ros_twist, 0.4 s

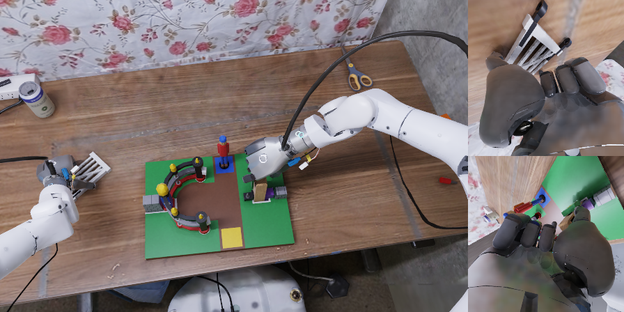R 503 -104 129, 39 -1 -92, -7 -100 -2, 51, tips -73 -134 226, -70 -199 229, -24 -140 128, -9 -151 127, 10 -155 115. L 627 414 11, -1 -1 -100, 79 62 -1, 90, tips -81 122 208, -84 230 207, -31 151 116, -11 156 108, 6 158 101. Camera 112 38 1037, 45 -8 -89, -17 -98 0

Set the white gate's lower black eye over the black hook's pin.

right_twist: {linear: {x: 0.000, y: 0.000, z: 0.000}, angular: {x: 0.00, y: 0.00, z: 0.00}}
right_gripper: {position: 0.054}
right_thumb: {thumb_x: 0.000, thumb_y: 0.000, thumb_z: 0.000}
right_index: {index_x: 0.000, index_y: 0.000, index_z: 0.000}
right_middle: {middle_x: 0.000, middle_y: 0.000, middle_z: 0.000}
right_ring: {ring_x: 0.000, ring_y: 0.000, ring_z: 0.000}
right_little: {little_x: 0.000, little_y: 0.000, little_z: 0.000}
left_twist: {linear: {x: 0.001, y: -0.001, z: 0.001}, angular: {x: -0.01, y: 0.01, z: -0.01}}
left_gripper: {position: 0.030}
left_thumb: {thumb_x: 0.010, thumb_y: 0.025, thumb_z: 0.005}
left_index: {index_x: 0.009, index_y: -0.019, index_z: 0.005}
left_middle: {middle_x: 0.000, middle_y: 0.000, middle_z: 0.000}
left_ring: {ring_x: 0.000, ring_y: 0.000, ring_z: 0.000}
left_little: {little_x: 0.000, little_y: 0.000, little_z: 0.000}
